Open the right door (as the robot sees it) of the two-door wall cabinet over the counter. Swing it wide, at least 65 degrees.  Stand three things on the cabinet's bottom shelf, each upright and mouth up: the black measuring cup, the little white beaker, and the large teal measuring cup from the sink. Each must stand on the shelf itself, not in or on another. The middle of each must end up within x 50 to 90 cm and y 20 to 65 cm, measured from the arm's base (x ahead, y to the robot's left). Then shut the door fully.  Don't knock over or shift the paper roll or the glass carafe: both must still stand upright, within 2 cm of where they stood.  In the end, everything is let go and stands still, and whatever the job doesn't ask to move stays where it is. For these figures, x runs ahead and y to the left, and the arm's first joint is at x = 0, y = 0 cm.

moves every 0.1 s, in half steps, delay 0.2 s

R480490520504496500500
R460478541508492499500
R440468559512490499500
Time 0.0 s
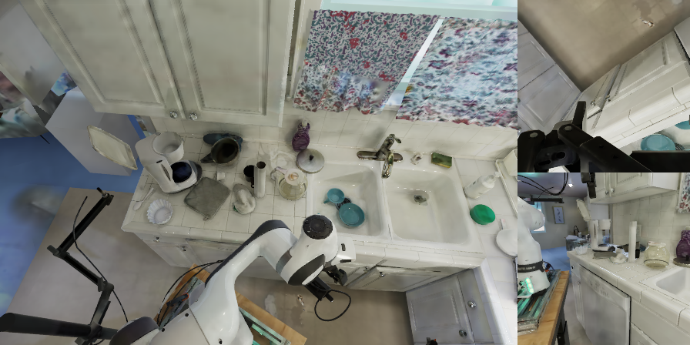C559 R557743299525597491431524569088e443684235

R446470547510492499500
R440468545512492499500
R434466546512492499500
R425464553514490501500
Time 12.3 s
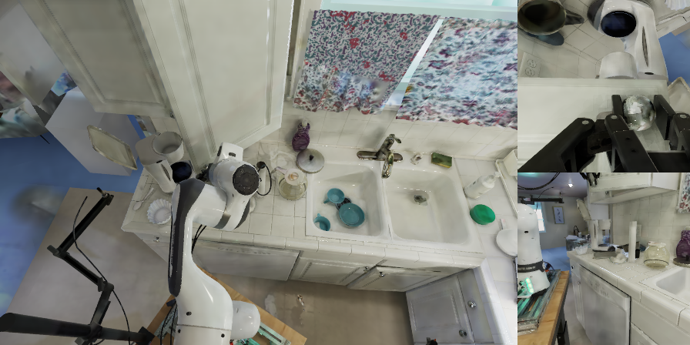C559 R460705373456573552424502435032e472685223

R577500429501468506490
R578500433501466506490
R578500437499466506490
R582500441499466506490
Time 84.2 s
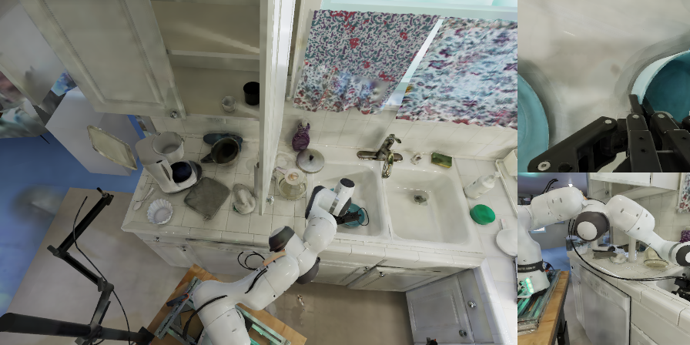C559 R600868391495598481404490474004e533756317

R521340510504496502496
R504336498502494504496
R489336487501492506496
R457344470499490510496
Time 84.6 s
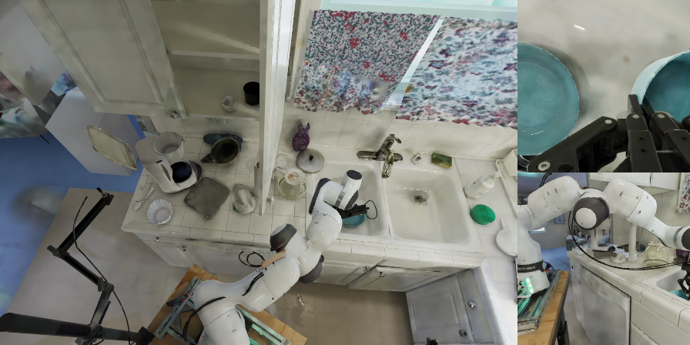C559 R606847394498599485404494474004e534744315

R432350458497490510496
R410378452493488509496
R400402449491488507496
R398422451491490505496
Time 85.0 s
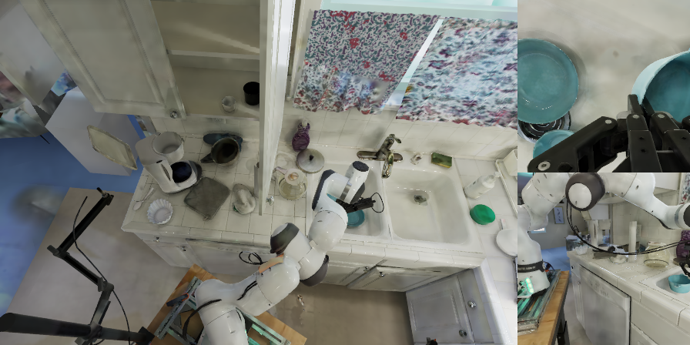C559 R601827392496599487405492470004e533728309

R395444456494490503496
R397456463496492502496e449398465
R406464471496494500496e448412471
R408470474498494498496
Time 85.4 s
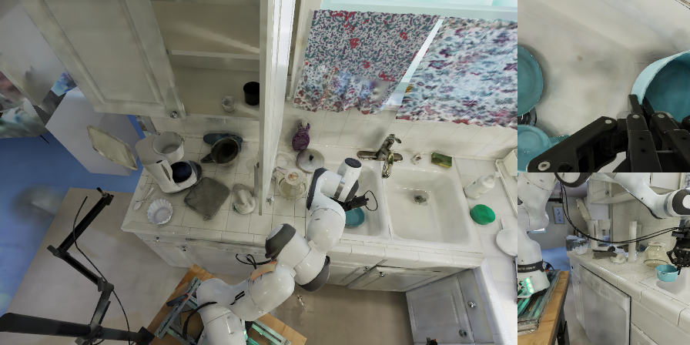C559 R587820386494598482407488464004e529713303

R418476479498494496496
R433478486501496494496
R445480491
R452482498502498496496
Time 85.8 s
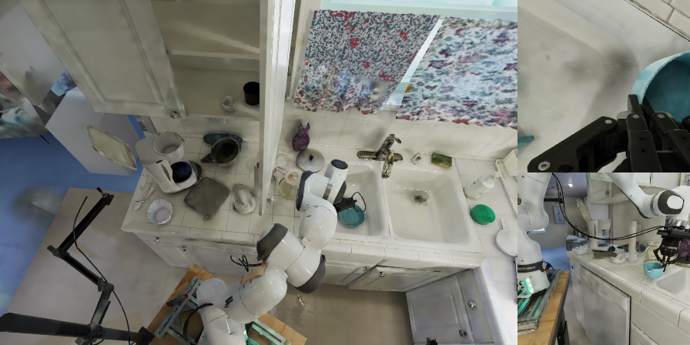C559 R573820381495598479409487461004e523704300

R460482502
R469482509
R477480514504498498496
R480480516
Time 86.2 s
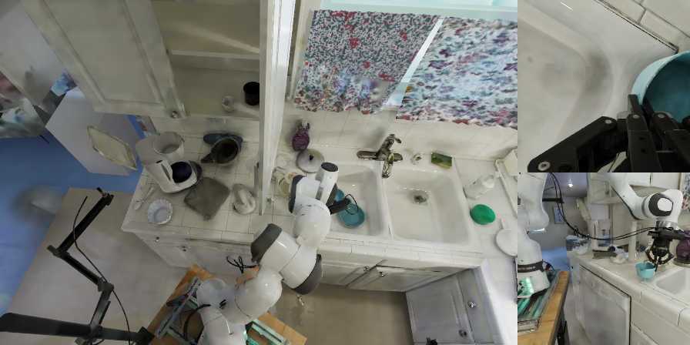C559 R567822378496597478409488460004e521700299

R482480518
R484480519
R484480519
R486478521504498496496
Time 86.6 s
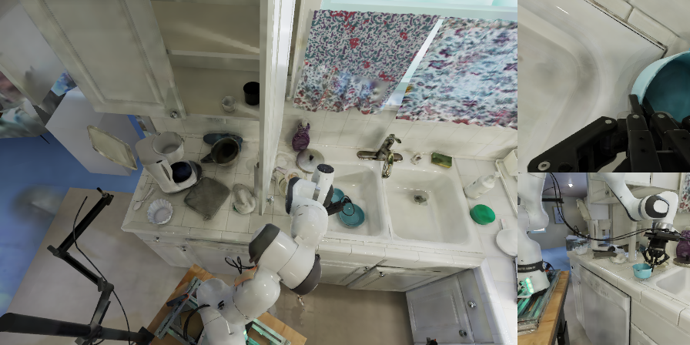C559 R563823377496597478409487460004e519699298

R492476521
R498474524
R504472524
R506472527
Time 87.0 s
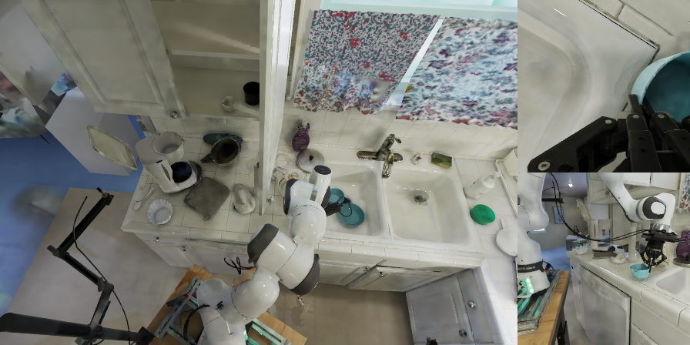C559 R561824376496597478410487459004e519698298

R506472527
R506472527
R506476523
R506482519
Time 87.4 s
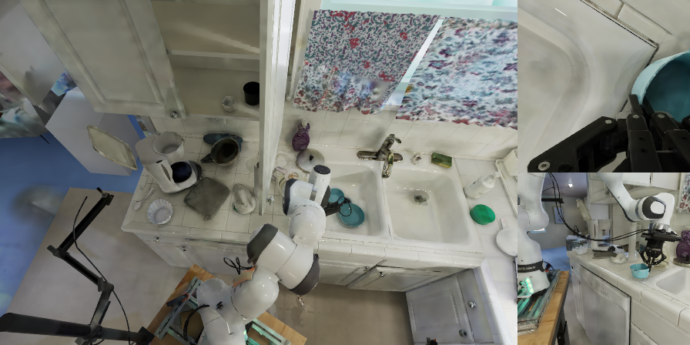C559 R561822377497598479410488459004e518697298

R505490510
R504498504
hold
R500504498
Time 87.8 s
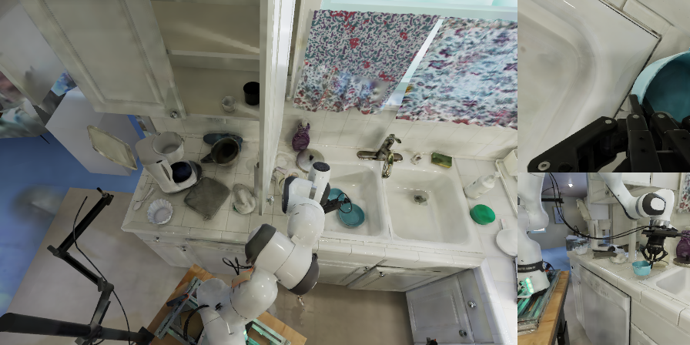C559 R562820380499598480410491458004e518697298

R500504498
R498504500
R498504500
R500504502
R500504502
R500504502
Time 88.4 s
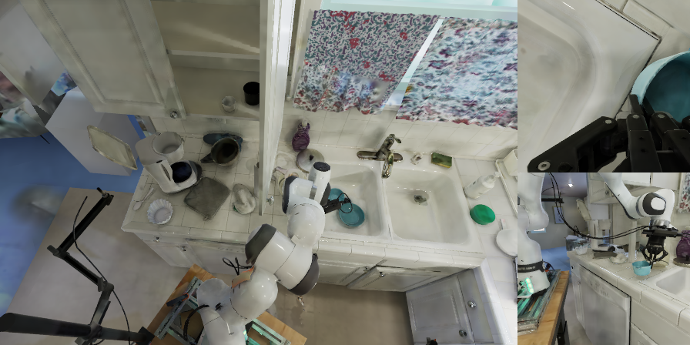C559 R562820379498598480409490459004e518697298

hold
hold
hold
hold
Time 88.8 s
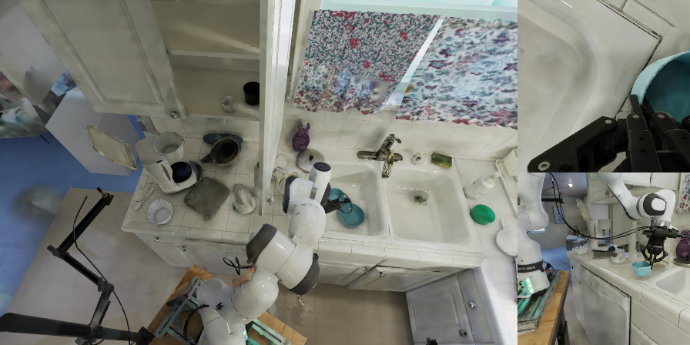C559 R562820379498598480409489459004e518697298

hold
R500510500
R500520500
R500526500
R502524500
R506524503
R508522503
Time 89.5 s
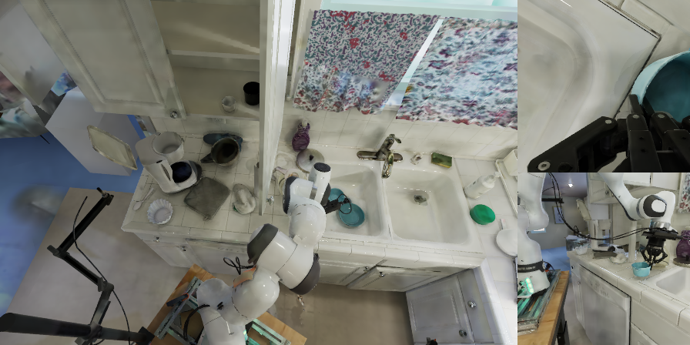C559 R561823379496598479410487459004e519698299

R510522505
R512518505
R511514507503500494496
R511510507505500494496
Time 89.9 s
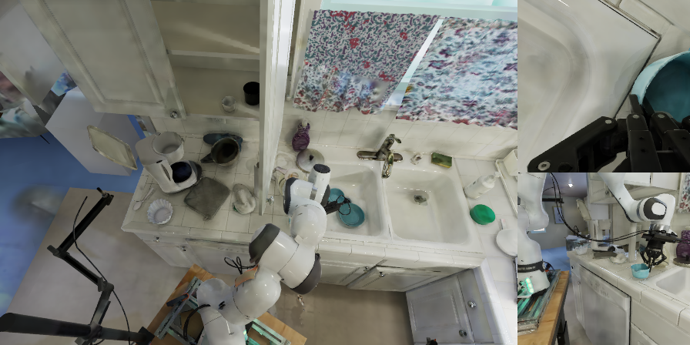C559 R561825379495597478410487459004e520699299

R511508507505500494496
R511508507505500494496
R511508507505500494532
R510508505503500494532
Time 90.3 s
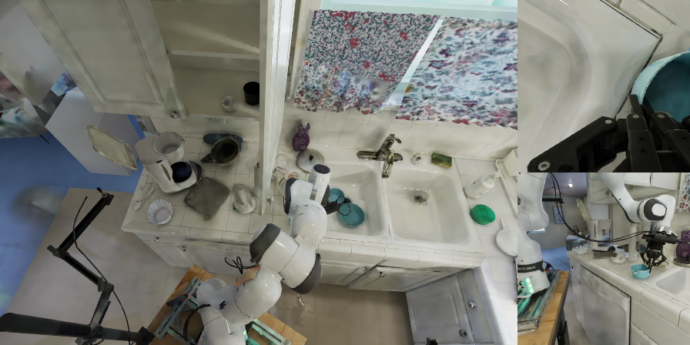C559 R561825379496598479410487459004e520700299

R506508503500500496530
R500506498500500498521
R496502498500500500511
hold
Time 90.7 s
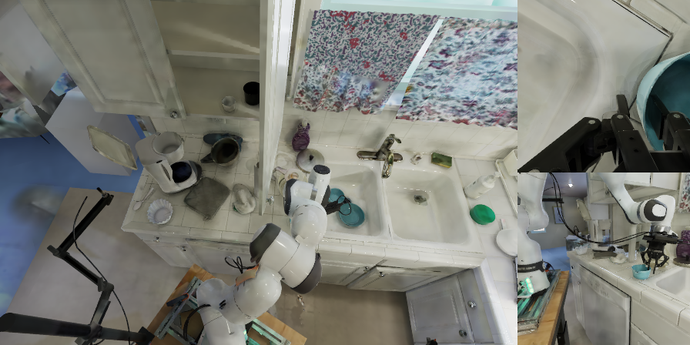C559 R562826380498598480410489459034e520700299

R498498496
R498498496
R498498496
R498498496
R498496498
R498496498
R500496498
R498496500514502505500
R498496502527504512500
R494494497538504520500
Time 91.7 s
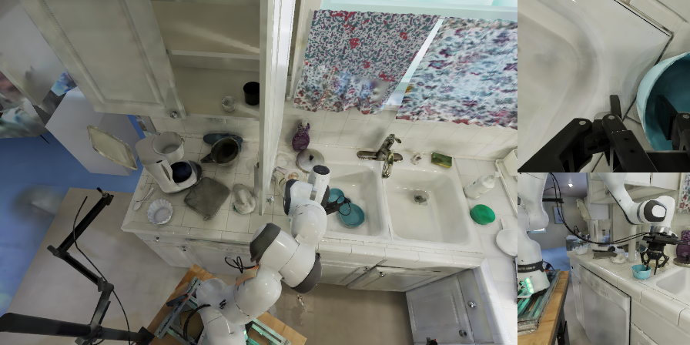C559 R562827380498598481409490459036e521700298

R493492493544504522500
R491488493546504522500
R486488495546502522500
R484488499546502522500
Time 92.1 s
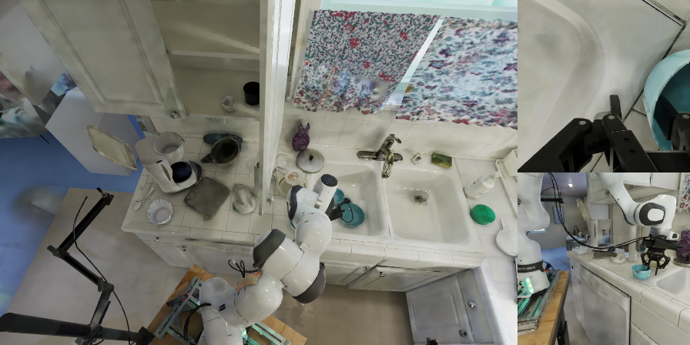C559 R563827381489599502409490460036e523698291

R484488503546502522500
R485488507546502522500
R487490513548502522500
R488492517552502523500
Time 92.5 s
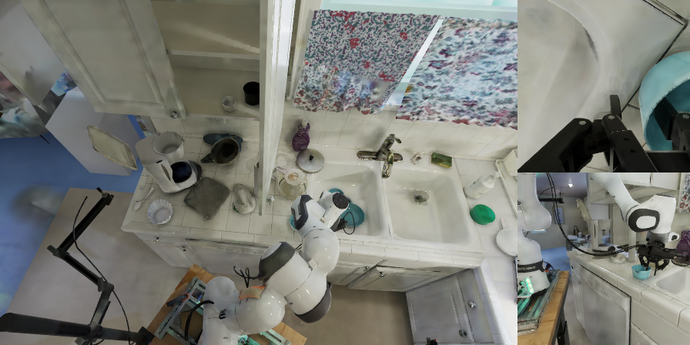C559 R562827379479595523409490461036e527698280

R492492521554502525500
R494490524556502525500
R497488528556504525500
R499484532558504523500e566604391
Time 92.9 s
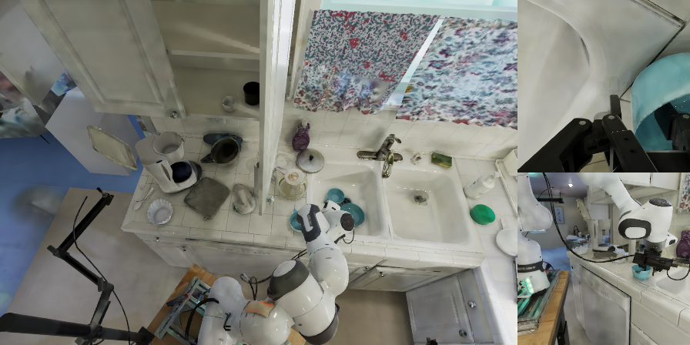C559 R561827378471586542409489460036e533703268

R501480534560506523500
R503478532547504518500
R505476531533504511500
R507474529522502506500
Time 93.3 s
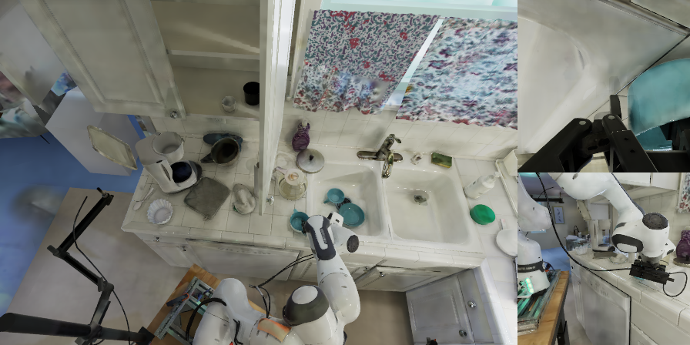C559 R559828379463571560410488459036e540713256

R510474527514500501500
R510474523512500499500
R515476517510500499500
R515480513508500501500
